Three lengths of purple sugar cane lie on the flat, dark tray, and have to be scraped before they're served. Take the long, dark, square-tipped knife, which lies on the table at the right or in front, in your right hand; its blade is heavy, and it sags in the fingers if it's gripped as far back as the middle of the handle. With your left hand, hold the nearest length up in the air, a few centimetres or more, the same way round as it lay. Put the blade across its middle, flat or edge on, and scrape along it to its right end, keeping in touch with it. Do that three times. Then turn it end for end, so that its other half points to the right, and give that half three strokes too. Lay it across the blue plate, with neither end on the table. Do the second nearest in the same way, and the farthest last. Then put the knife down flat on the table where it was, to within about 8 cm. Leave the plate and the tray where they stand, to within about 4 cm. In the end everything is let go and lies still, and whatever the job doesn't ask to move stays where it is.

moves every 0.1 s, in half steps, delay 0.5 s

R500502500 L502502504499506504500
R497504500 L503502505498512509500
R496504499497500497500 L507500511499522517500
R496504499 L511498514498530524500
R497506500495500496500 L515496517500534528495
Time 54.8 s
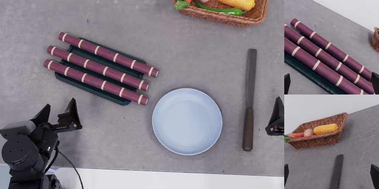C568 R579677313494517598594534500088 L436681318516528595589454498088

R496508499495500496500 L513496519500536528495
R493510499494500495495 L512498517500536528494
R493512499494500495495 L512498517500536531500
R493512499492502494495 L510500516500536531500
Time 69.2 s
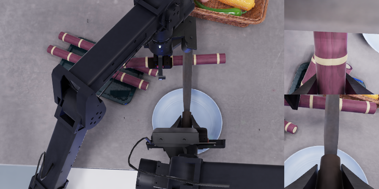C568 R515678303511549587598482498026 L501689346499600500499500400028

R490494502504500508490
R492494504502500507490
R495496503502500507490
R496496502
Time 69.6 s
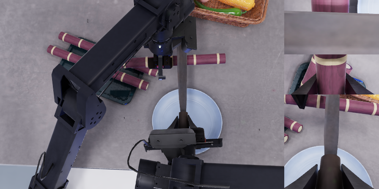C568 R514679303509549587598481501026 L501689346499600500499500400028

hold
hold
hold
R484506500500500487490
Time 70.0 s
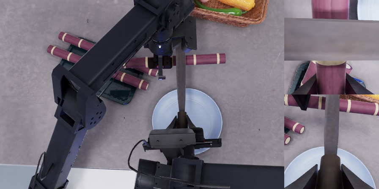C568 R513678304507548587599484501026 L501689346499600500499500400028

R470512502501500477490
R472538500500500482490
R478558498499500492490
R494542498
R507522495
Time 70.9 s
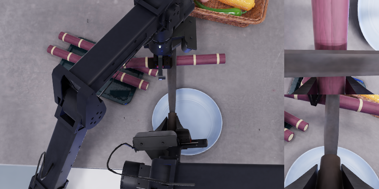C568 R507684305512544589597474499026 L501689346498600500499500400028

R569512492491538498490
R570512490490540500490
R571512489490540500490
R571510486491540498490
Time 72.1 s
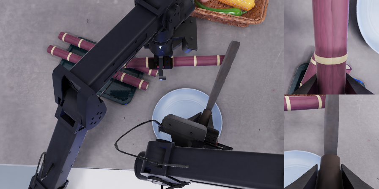C568 R527678305542546578591479463026 L501689346499600500499499400028

R446538500499472494490
R463560498499488494490
R491548498499496494490
R508524496
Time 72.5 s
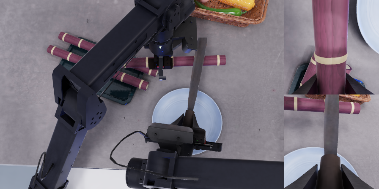C568 R514678304521547586597478488026 L501689346499600500499499400028

R531516494490506500490
R549514494490516500490
R563516492490526500490
R569516492490534500490
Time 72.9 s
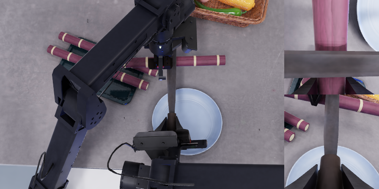C568 R507685305512543589597475499026 L501689346498600500499500400028

R569516489490538500490
R570514487488540498490
R573514487488540498490
R573512487490542497490
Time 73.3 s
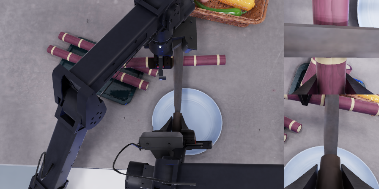C568 R514684305518543588597476492026 L501689346499600500499500400028

R550482486490528497490
R530452486490516497490
R489458488492490494490
R461482491495472491490
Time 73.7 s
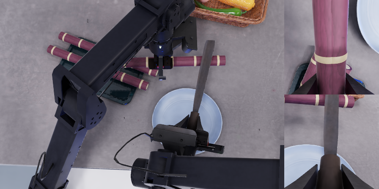C568 R524684305536544582593478471026 L501689346499600499499499400028

R439502492495460491490
R433502497496458492490
R432506498496456492490
R429512499499456492490
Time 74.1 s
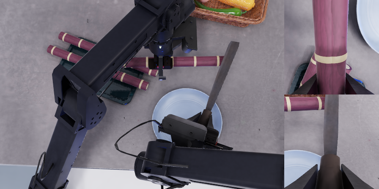C568 R527678305542546578591480463026 L501689346499600499499499400028

R447538498499472494490
R464562499499488494490
R486552499498496496490
R501528496
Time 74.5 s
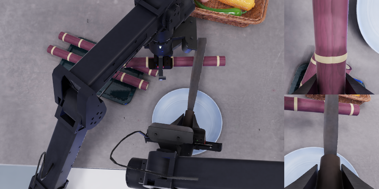C568 R514678304521547586597478488026 L501689346499600499499499400028

R511520493490498500490
R530518491488508498490
R548518492488516498490
R563518492488526498490
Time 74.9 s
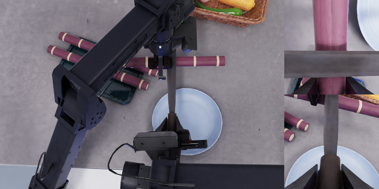C568 R507685305512543589597475499026 L501689346498600500499500400028

R569518492490532500490
R570516490490538500490
R570516487488540498490
R571516486488542498490
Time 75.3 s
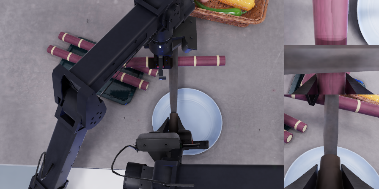C568 R511685305515543589597476496026 L502689346499600499499499400028

R568514486488540498490
R553512486490528497490
R533478485490516497490
R519446487491508495490
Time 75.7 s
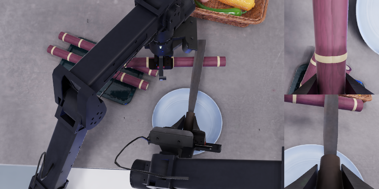C568 R521685305532543584595477476026 L502689345499600499499499400028

R516454490492504494490
R517482488493504489490
R514504489493504489490
R514504489492502491490
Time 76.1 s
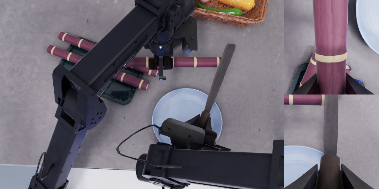C568 R528685305544546578590479462026 L502689345499600499499499400028

R513504490492502494490
R513504490492502494490
R510504490492502494490
R508504494494502495490
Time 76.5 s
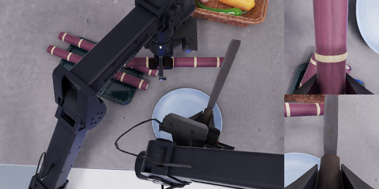C568 R528678305544546577590479461026 L502689345499600499499499400028

R505502497
hold
hold
hold
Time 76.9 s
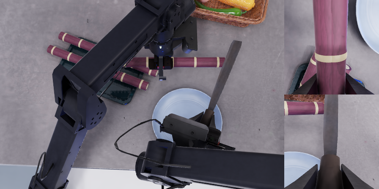C568 R529679304545546576589477461026 L502689345499600499499499400028

L500500500498472499490
R500498500 L498500499498444499490
R502494501 L500500500500408500490
R502492501 L501502498500384500490
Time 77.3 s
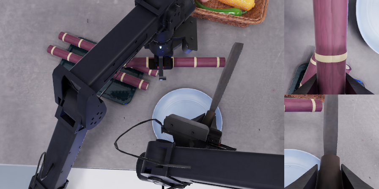C568 R530679303546547575589475461026 L502689345499600499499499400028

R502492501 L501502498500372500490
R500490500500500500490 L500504500500368500490
R500490500 L500504500500368500490
R502490501 L500502500500368500490
R502490501500500500490 L500502503500366500490
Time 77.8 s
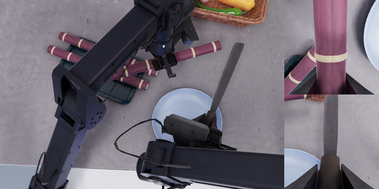C568 R530678303547547575588474461026 L501688346499600500546500411028

R502490501 L500502503500366500490
R500490500500500497490 L497500503502368501490
R500490500 L497502503502368501490
R500492500 L497500503502368501490
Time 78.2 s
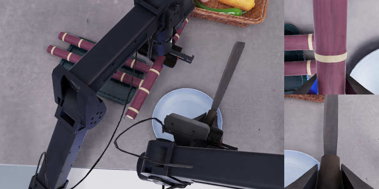C568 R531677303547547575588474461026 L501689347499600499596501473028

R500494500 L499500504502366501490
L497502503500378503490
L496502502500390503490
L496502502500422503490
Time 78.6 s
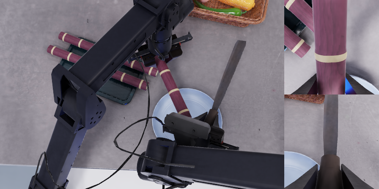C568 R531675303548546575588472461026 L500689347499600498585502553028

L496502502500448503490
L496502502500474503490
L496502502500488503490
L494502501
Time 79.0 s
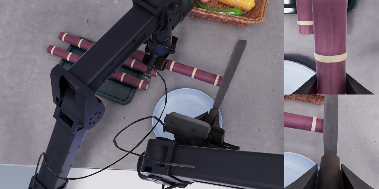C568 R531675303548546575588472461026 L499689347500600498524502597028

L494504501
L496504499
L494504501
L494504501
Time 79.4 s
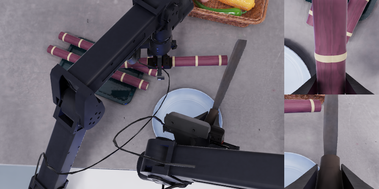C568 R531675303548546575588472461026 L499688347500600499502501600028

L496504499
L496502499
hold
hold
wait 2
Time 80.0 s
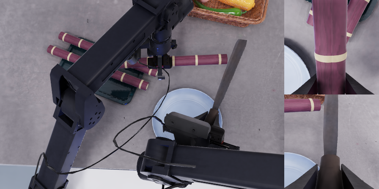C568 R531675303548546575588472461026 L499688347500600499501501600028

R472506500499484502490
R442512502500468503490
R422516504503458503490
R418514508506454502490
R417510510506454502490
R414508510506454505490
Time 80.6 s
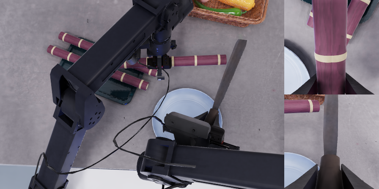C568 R530675303546547575589472463026 L498689347499600499501502600028

R433526510507470504490
R451544509509488502490
R481536505
R497522500 L504500501
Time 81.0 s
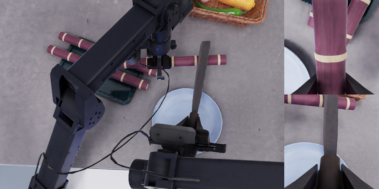C568 R517679303523549584596474489026 L498689347499600498501502600028

R520512498495506506490 L504500501
R538512498495514506490
R554512497495526506490
R558510498496534505490
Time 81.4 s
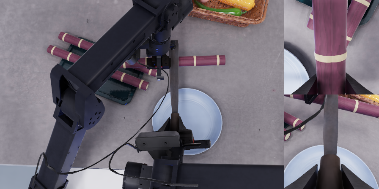C568 R509684304514544589596473499026 L497689347498600499501501600028

R558510498496538505490
R559510497496540505490
R561508495496540505490
R561508495496538505490
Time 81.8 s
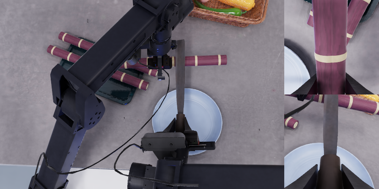C568 R516684304519545587596473492026 L499689347499600498501502600028

R538482495497526503490
R517454495497512503490
R474460500502486501490
R446480503501468498490
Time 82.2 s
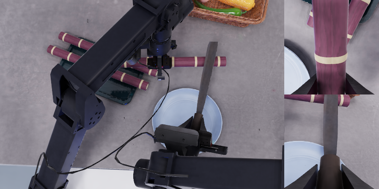C568 R526684304539545580592474471026 L498689347499600498501502600028

R425496503501458498490
R418496508503454500490
R417498510506454499490
R417502510506454499490
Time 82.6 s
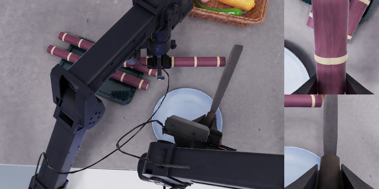C568 R529679303544548576590476463026 L498689347499600499501501600028

R434526508507470501490
R452548508509488502490
R481540505506496502490
R497524500 L504498498
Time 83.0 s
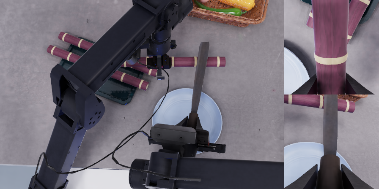C568 R517679303523549584596475489026 L498689347499600499501501600028

R518512497495506506490 L504496498
R535510498495516506490
R552512499493526505490
R560510500496534505490 L497498500
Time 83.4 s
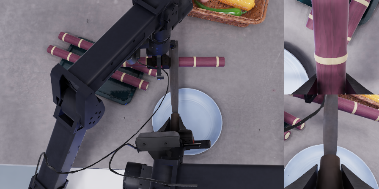C568 R510685304513544589596472499026 L497689347498600499501501600028

R558510498498538506490 L494500501
R559510497498540506490 L496500502
R559510497498540506490
R558510496497538503490
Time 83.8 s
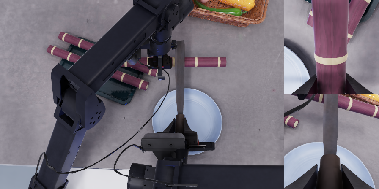C568 R516685304520545587596473492026 L499689347499600498502502600028

R538478495497524503490
R517446495497512503490
R475452503502486501490
R446478503501468498490
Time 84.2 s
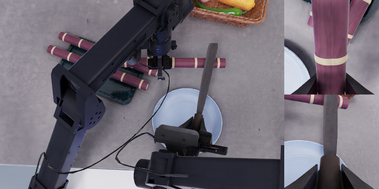C568 R526685304539545580592474470026 L498689347499600498501502600028

R425496503501458498490
R420496507503454500490
R418498508506454499490
R417500510506454499490
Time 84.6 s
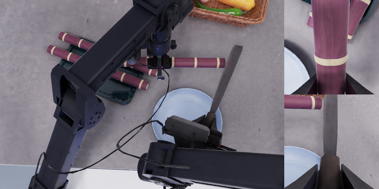C568 R529679303544548576590476463026 L498689347499600498501502600028

R436526509507470501490
R454550509509488502490
R474544507506496502490
R490528500 L504500495
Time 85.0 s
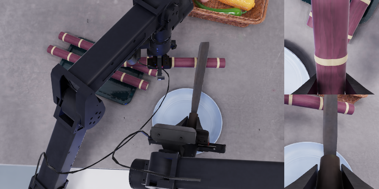C568 R517679303523550584596475489026 L498689347499600498501502600028

R498514496495498506490 L505500497
R518512497493508505490 L507498498
R535512498495516506490 L503496497
R552512499493526505490
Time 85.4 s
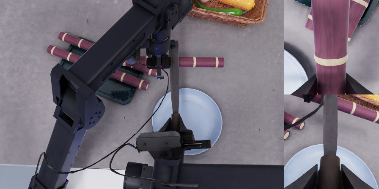C568 R510685304514544589596472499026 L497689348497600499501501600028

R560512500495534506490 L494500501
R559512497496538505490 L494500501
R558512496498538506490 L496500502
R559510497498538506490 L496502502
